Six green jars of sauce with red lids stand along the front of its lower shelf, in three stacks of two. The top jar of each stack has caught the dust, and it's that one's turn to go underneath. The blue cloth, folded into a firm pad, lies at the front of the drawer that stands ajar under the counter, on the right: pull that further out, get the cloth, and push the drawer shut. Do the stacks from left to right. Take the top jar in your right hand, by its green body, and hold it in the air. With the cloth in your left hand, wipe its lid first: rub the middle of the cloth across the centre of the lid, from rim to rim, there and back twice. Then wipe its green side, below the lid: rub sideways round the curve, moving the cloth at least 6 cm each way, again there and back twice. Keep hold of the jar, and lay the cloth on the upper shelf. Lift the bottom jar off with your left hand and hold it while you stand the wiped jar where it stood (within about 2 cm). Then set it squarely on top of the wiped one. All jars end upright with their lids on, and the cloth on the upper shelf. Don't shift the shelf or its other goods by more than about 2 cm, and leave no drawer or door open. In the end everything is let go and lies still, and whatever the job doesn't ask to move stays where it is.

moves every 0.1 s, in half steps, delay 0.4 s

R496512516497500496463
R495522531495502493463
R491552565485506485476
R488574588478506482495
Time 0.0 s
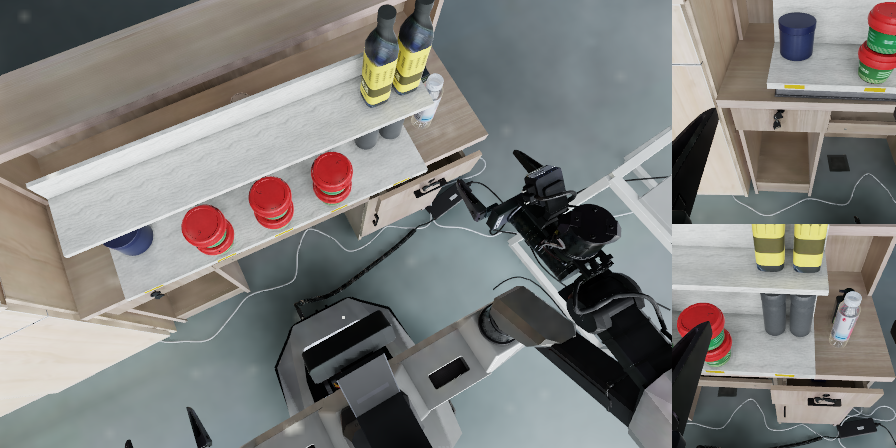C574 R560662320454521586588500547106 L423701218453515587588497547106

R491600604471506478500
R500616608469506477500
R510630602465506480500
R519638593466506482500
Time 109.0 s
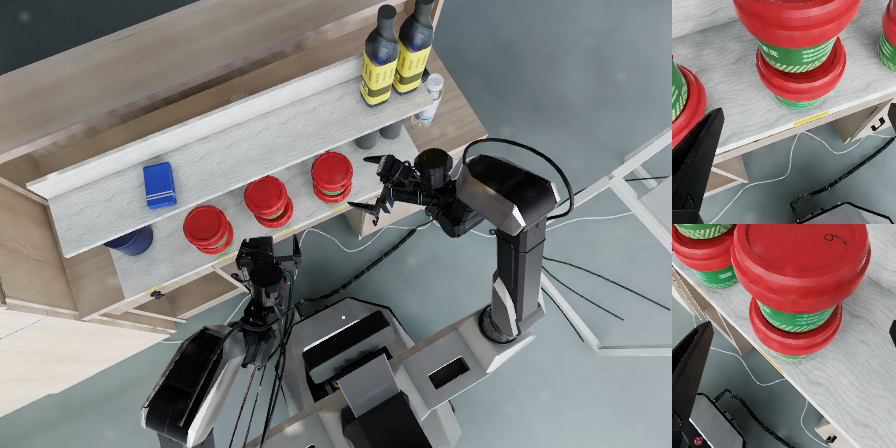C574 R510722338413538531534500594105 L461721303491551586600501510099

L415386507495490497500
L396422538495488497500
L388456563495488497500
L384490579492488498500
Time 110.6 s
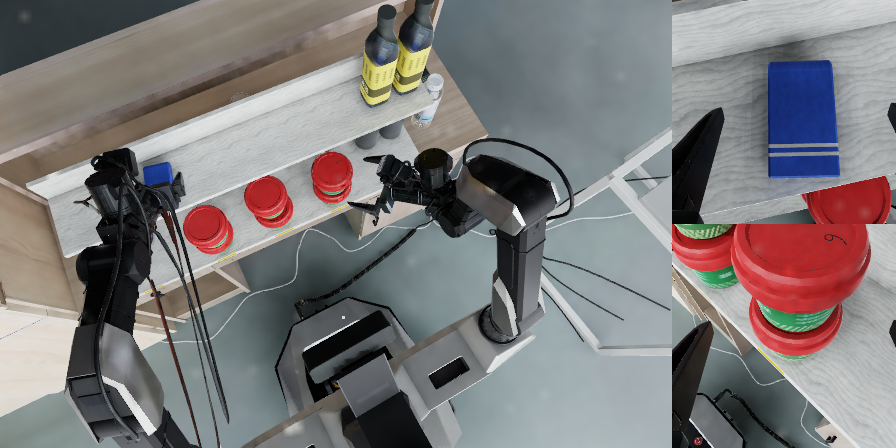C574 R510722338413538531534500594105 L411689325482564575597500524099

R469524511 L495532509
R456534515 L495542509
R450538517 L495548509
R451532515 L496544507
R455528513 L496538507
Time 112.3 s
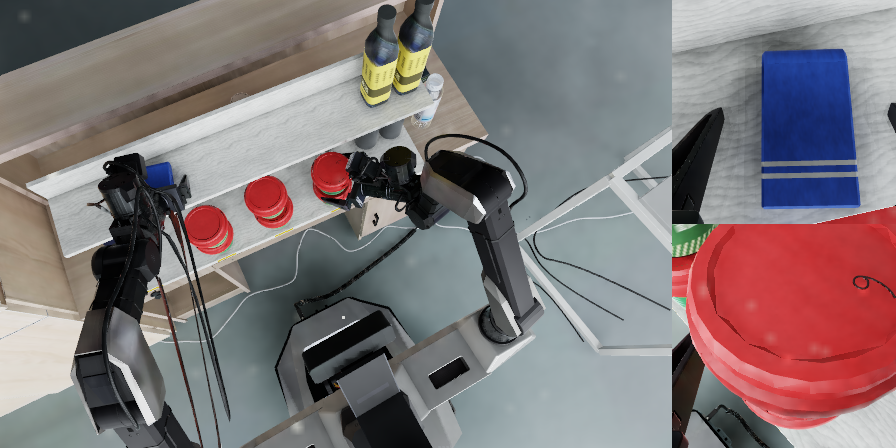C574 R495731344413538531533500594093 L411699328482564575597500524087

R500500500500500500484 L501502498498500499484
L501500498500500500484
L500500500500500500484
hold
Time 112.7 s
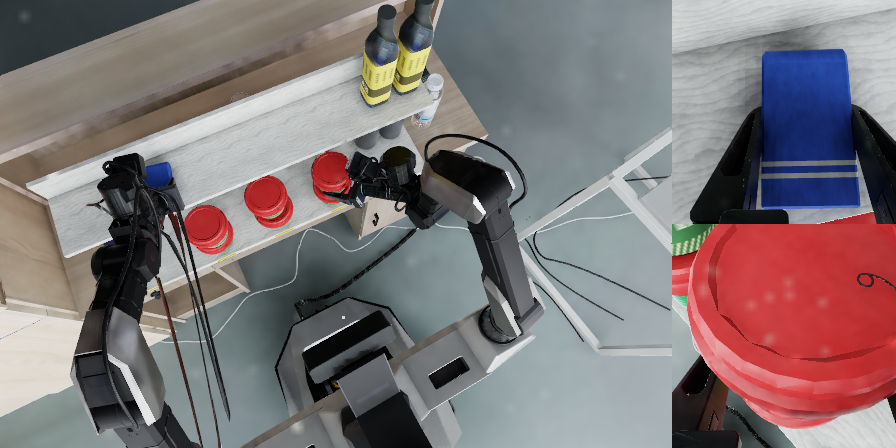C574 R495731344413538531533500594075 L410699328482564575597500524050

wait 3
R500486500 L500482500
R500472500 L500462500
R509462478500496500490 L523442478502510501490
R516454456503492504490 L544436455502522501490
R528448420506484505490 L570440422503536499490
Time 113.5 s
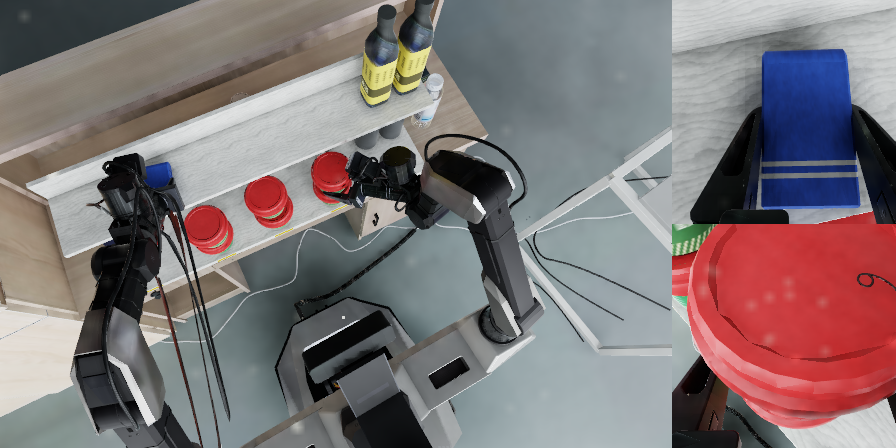C574 R495731344413538530533500594075 L410699327482565574597500524050

R533444393508476506490 L588450406504544500490
R512434378507466508490 L597464393503546499490
R486424375507462508490 L597468393501546498490
R443410393508458511490 L595466392500548500490
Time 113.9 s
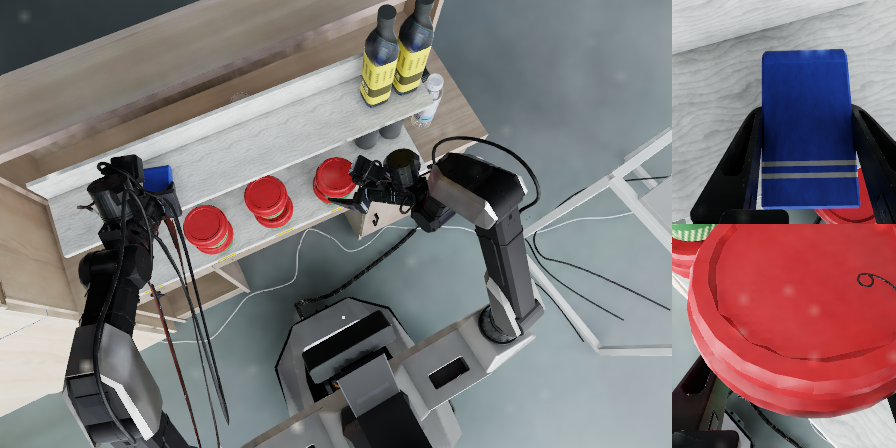C574 R499729336413543526530503595075 L416690320492565576599500510049

R414404405506456510490 L594466393500548500490
R395398420507454513490 L594466393501546498490
R392398421506454514490 L594466393503548499490
R400406428504458513490 L598468402502544501490
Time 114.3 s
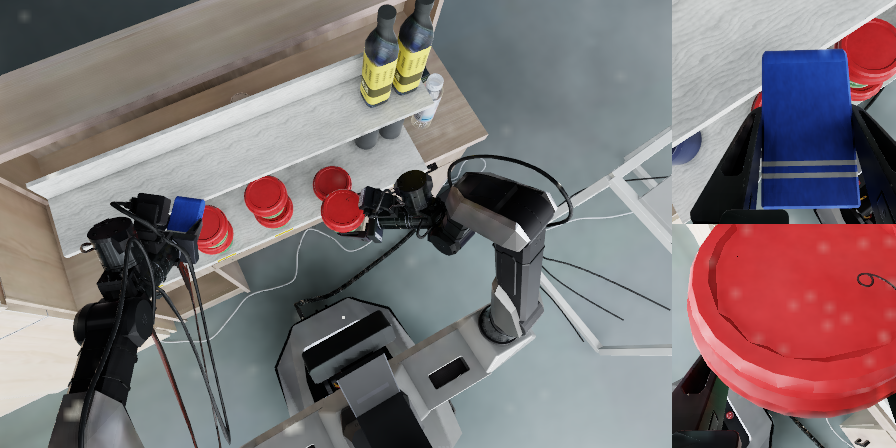C574 R499722313410544505508504600075 L435684300518565574597500477049

R407416431505462512490 L600472412500540500490
R428434447504470509490 L596484455501528498490
R448450462503478508490 L588494492503514499490
R472468481501488507490 L574500514502506501490
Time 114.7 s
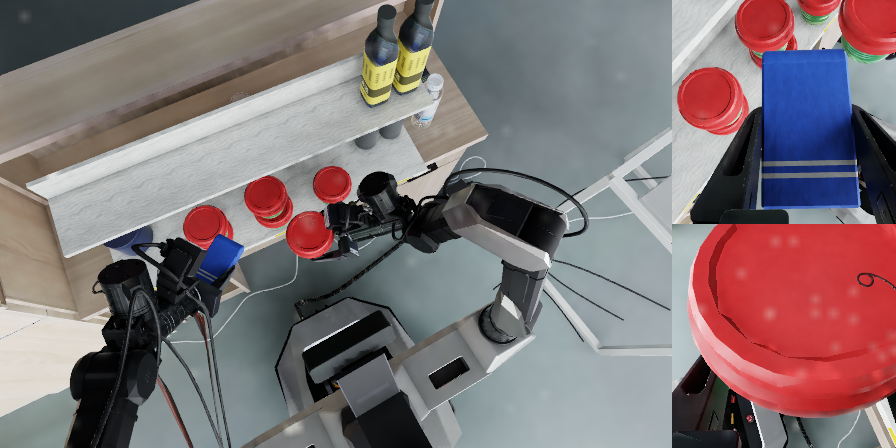C574 R481708298411542480480504598075 L453678280540565565585500448049

R486476493503494508490 L562506515500506500490
R495480497503496508490 L535502511
R496480498503498508490 L515498506
R496478498503498508490 L504496502
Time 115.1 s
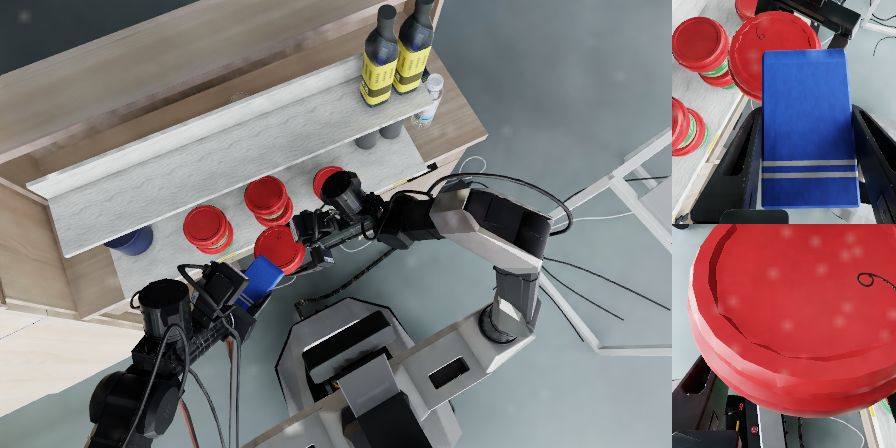C574 R471701291414541469467503594075 L469676275547565560579500438049

R496478498501498507490 L502496501
R496482498502498505490 L502496501
R497486501 L502496501
R498492499
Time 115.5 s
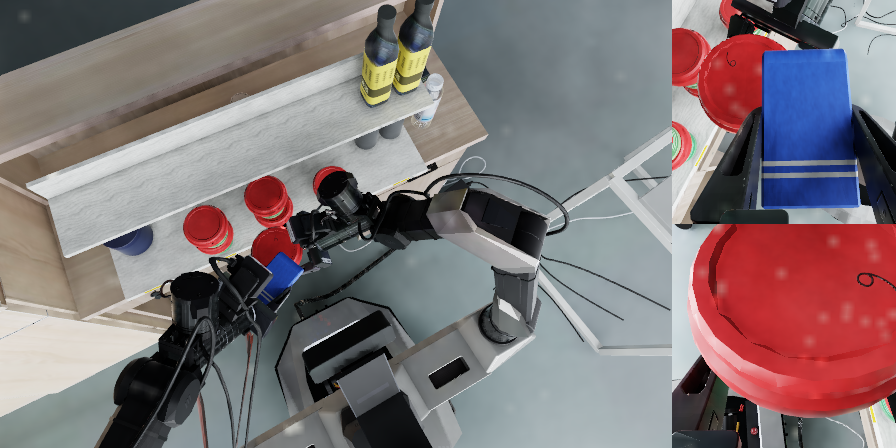C574 R470701291414541468466503594075 L473677277548565559578500437049

hold
hold
hold
hold
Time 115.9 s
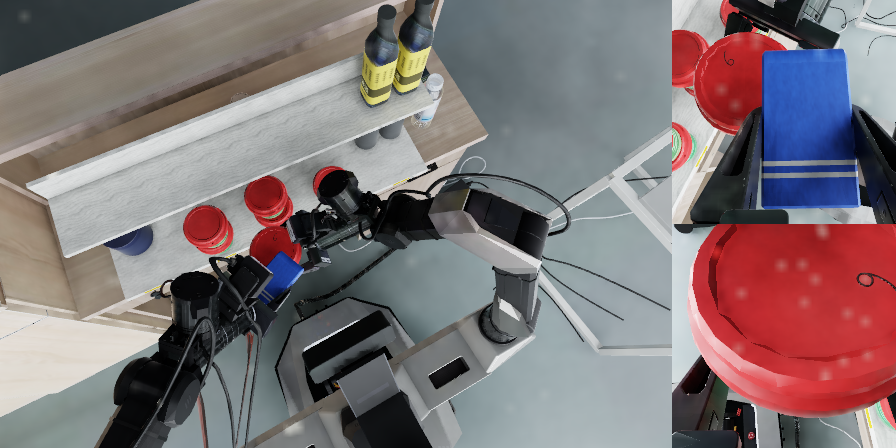C574 R470699291414539468466501594075 L474677277548565559578500437049

L509516509497500501490
L515534519
L515542519
L508548511
L503536504
L499528502
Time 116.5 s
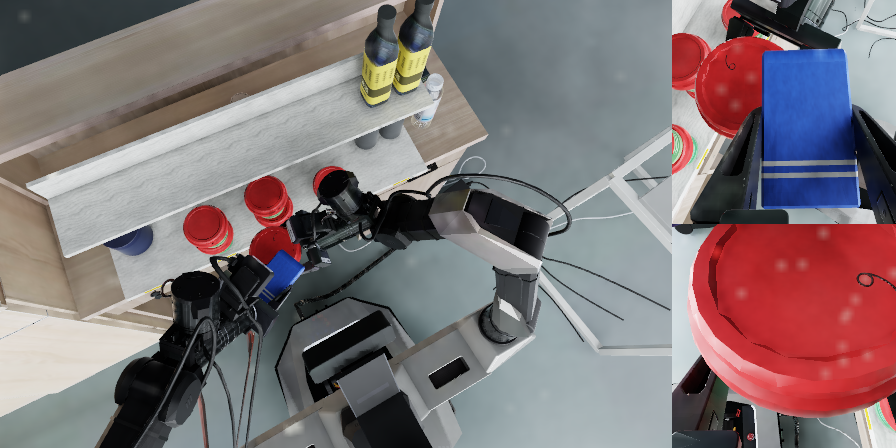C574 R470699291414539468465501594075 L475677279548563560578500437049

L495518509500500500490
L492512516
L480510546497498501490
L467510571
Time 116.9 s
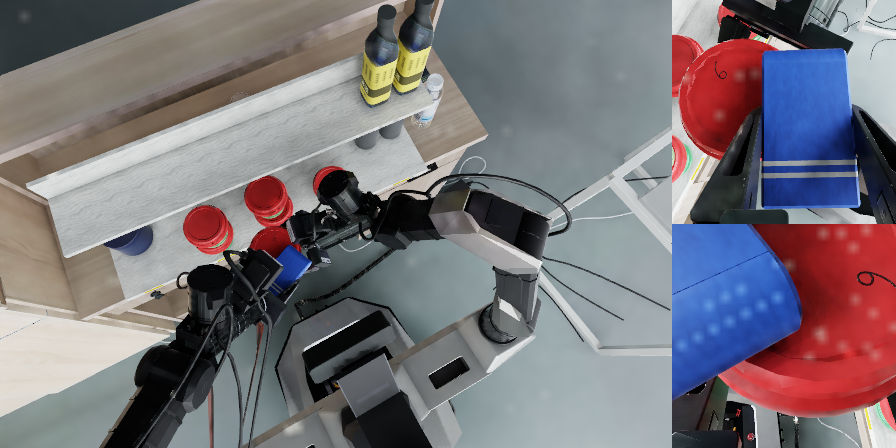C574 R470699291414539468465501594075 L476683281549563561578500437049

L461510588
L461510588
L465510581
L467512573
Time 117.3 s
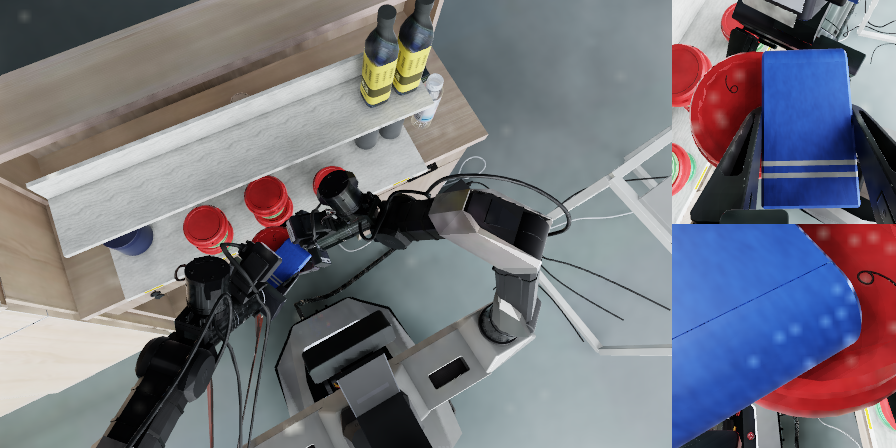C574 R470699291414539468466501594075 L475683288550562561577500436049

L476510546
L484512526496500503490
L497514492495502502490
L506516471495502502490
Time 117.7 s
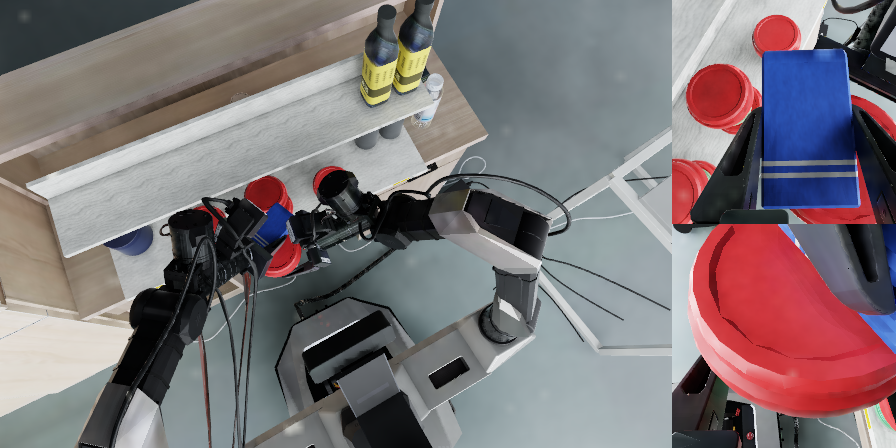C574 R470699291414539468466501594075 L469683303549563561577500437049

L517516441495502502490
L524516420493502501490
R500498504 L534514405493504501490
R500496504 L534514405495504502490
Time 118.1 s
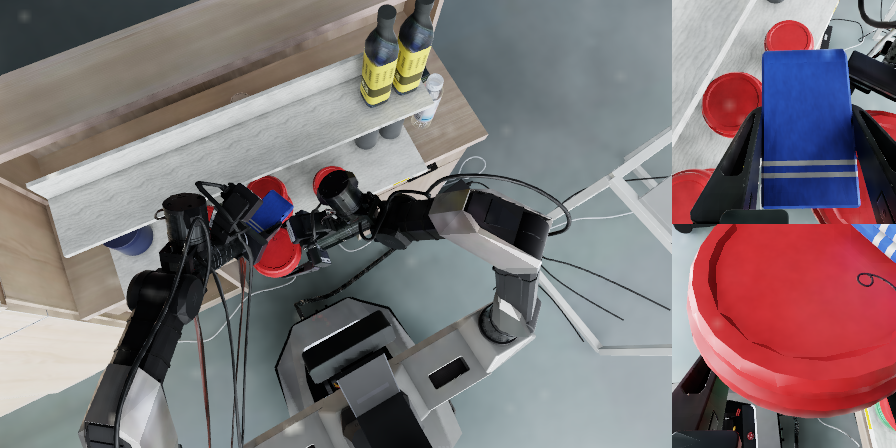C574 R470699290414539468465501594075 L468683305549562561577501437049

R499498502 L533514411
R499498502 L528512420496502500490
L518512444
L510510464495500502490
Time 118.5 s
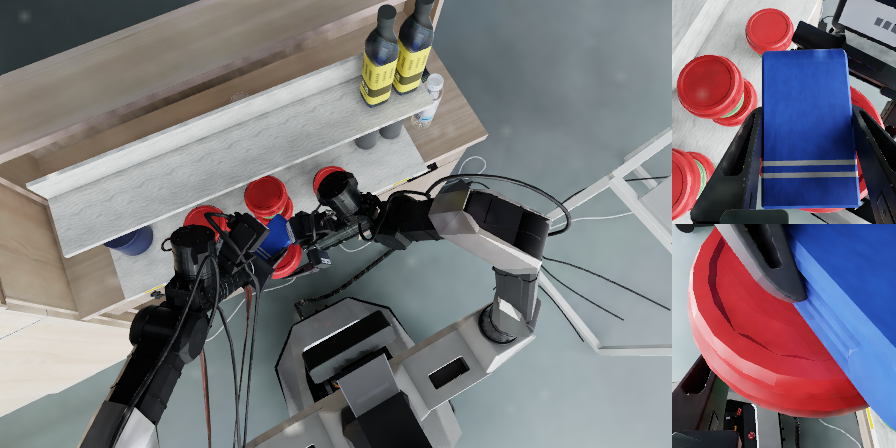C574 R470699290414539467465501594075 L472683291549563561578501437049

L496512500
L489512521496498503490
L478512551
L467512571
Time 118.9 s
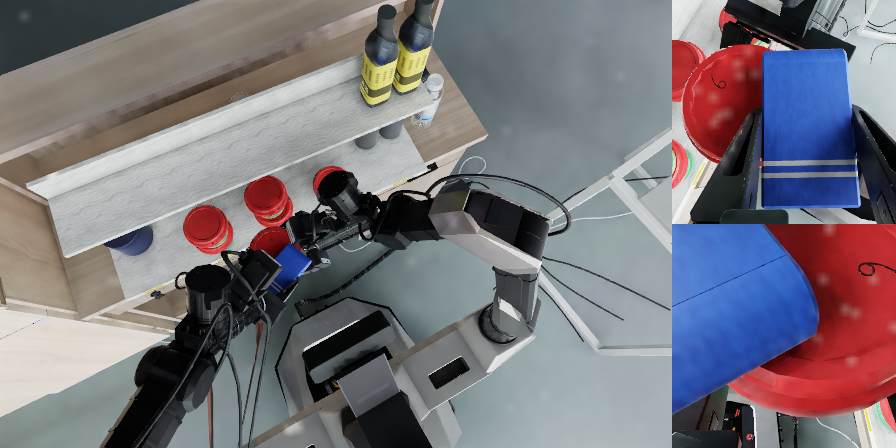C574 R470699290414539467465501594075 L476683281549562561578501437049

L460512585
L461512588497496501490
L464512583
L467512573
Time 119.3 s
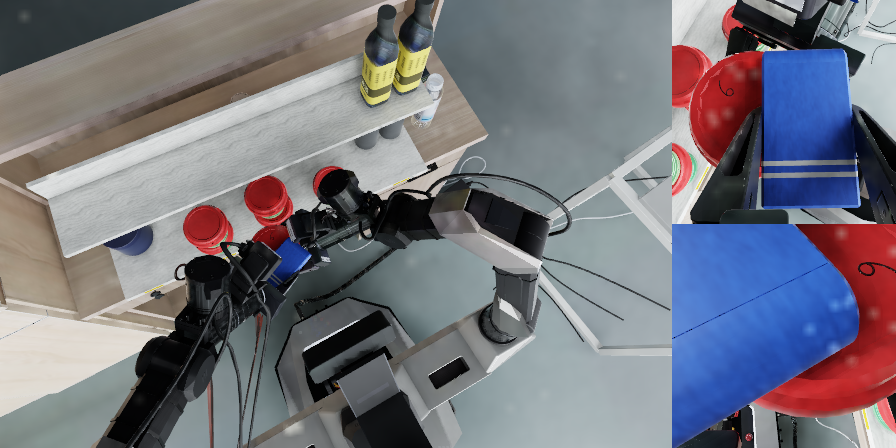C574 R470699291414539468466501594075 L475682288550562561577501436049

L476512546496500503490
L484512526495502502490
L497514492495502502490
L504518471
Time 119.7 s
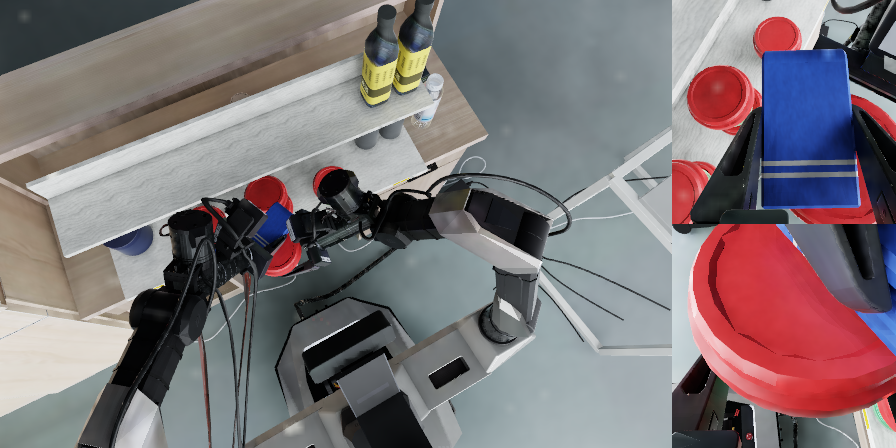C574 R470699291414539468466501594075 L469682303549562561578501437049

L516516439495502502490
L525516418493502501490
R500496504 L535514408493504501490
R500496504 L536514406495504502490
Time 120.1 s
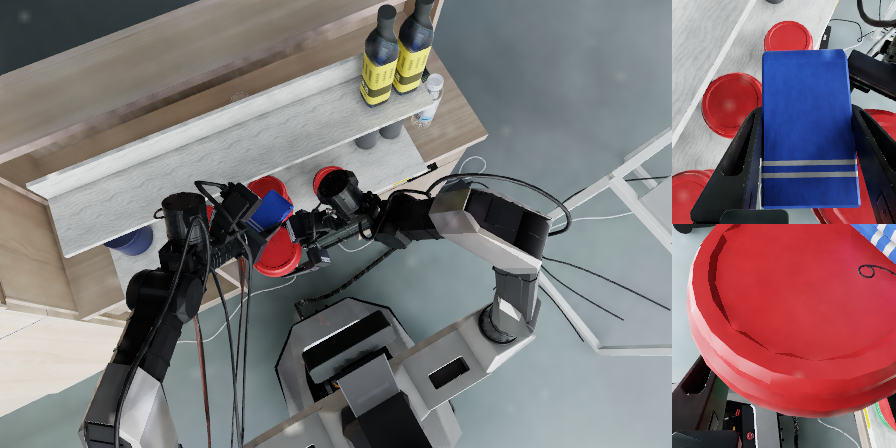C574 R470699290414539468465501594075 L467683305549562561578501437049

L532512413
L528512420
L517508446497500501490
L509504466
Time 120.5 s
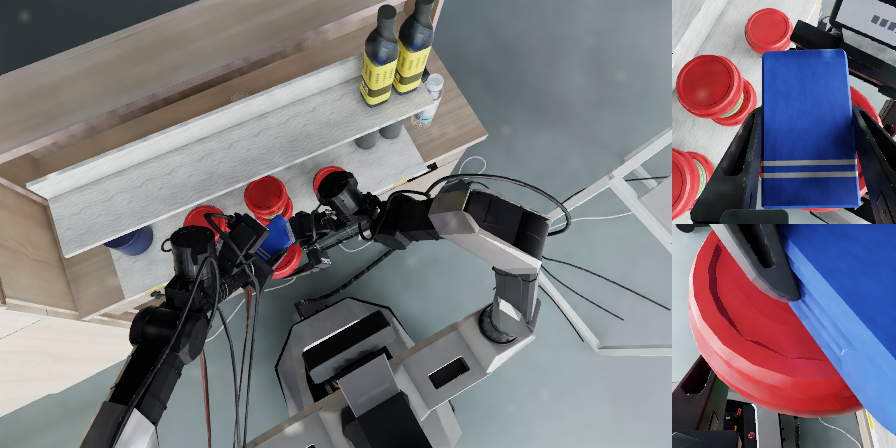C574 R470699290414539467465501594075 L472683291549562561578501437049

L492490485497498501490
L480476492
R501504498 L460478486497490492490
R501506498 L445480480499482484490
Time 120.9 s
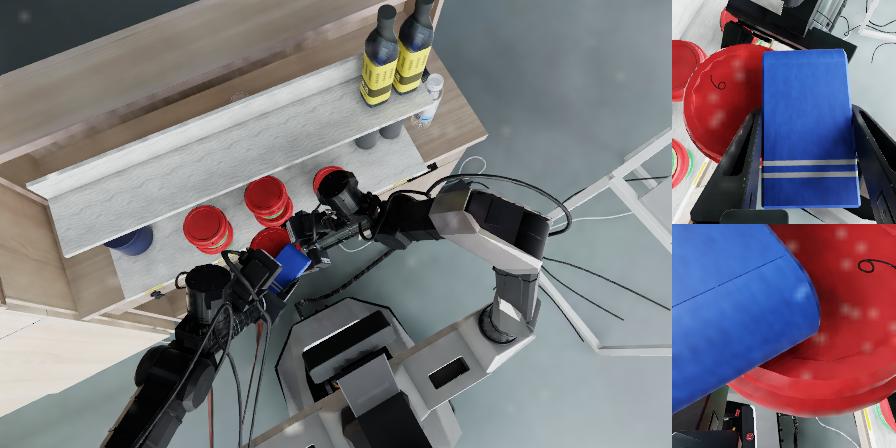C574 R470699290414539468465500594075 L476682281549562561578501437049

R501508498 L429498467504468466490
R503508499 L423514462507460452490
R504502500 L437528465508456446490
R506496501496500498490 L456526477509456444490
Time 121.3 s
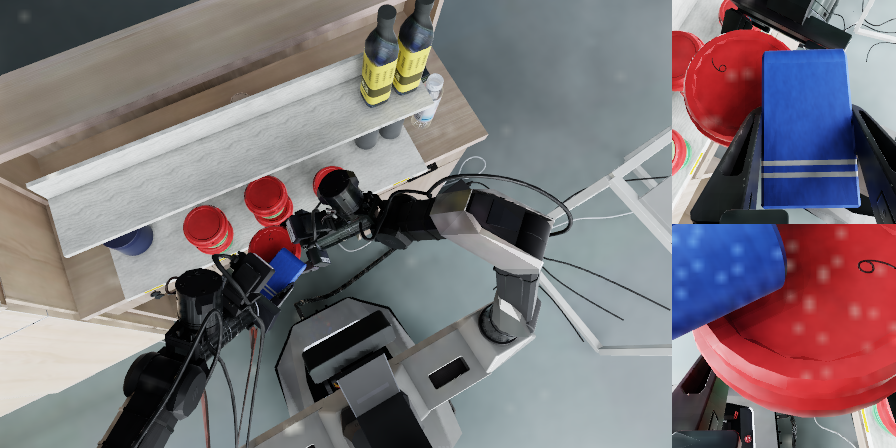C574 R470698291413538468465500594075 L471679278549562562580495441049

R509484505495500497490 L481522488509460444490
R511472506 L498524495506460445490
R512458511496502500490 L514516503506460445490
R517452511493502501490 L529514504505462444490
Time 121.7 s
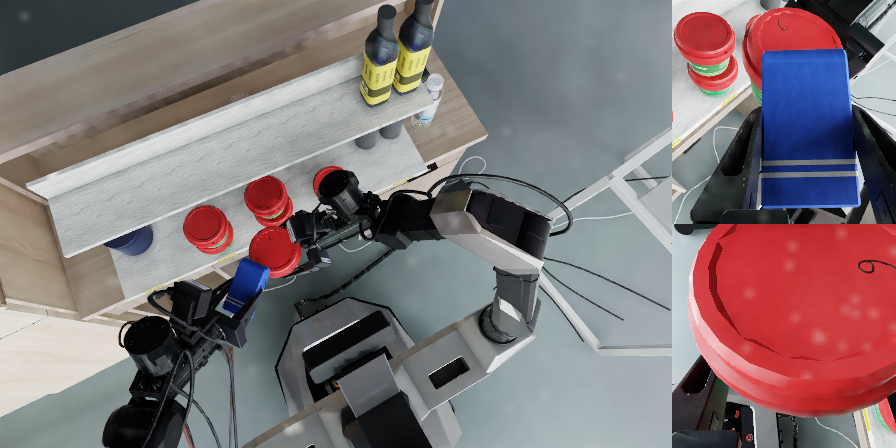C574 R470698290414539467465502594075 L460680273547537580587465465049

R520444513491500500490 L535508507504460445490
R521440516492500498490 L538504509504460445490
R518442516492502498490 L541502508505458444490
R518446514493502501490 L538504509505456444490
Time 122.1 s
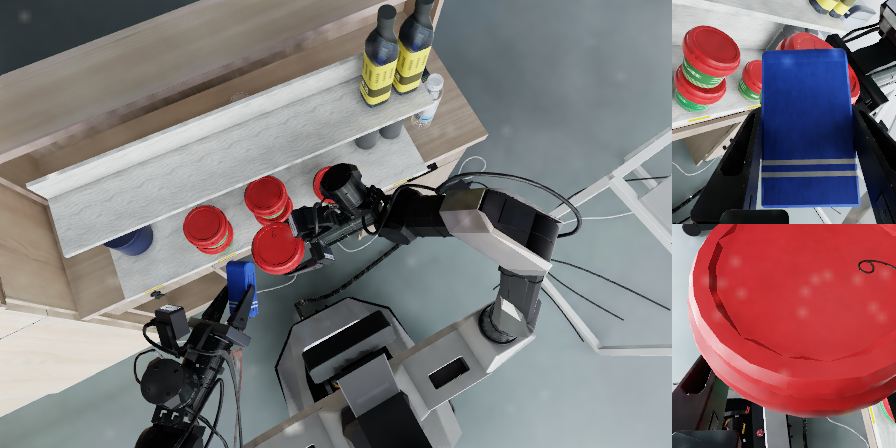C574 R473693291415539466466507594075 L459680275528514595572432489049

R517456511494502499490 L545502512506456445490
R515464510494502499490 L549494519508454446490
R510472507 L555490524506456449490
R507478504 L556486527507456452490
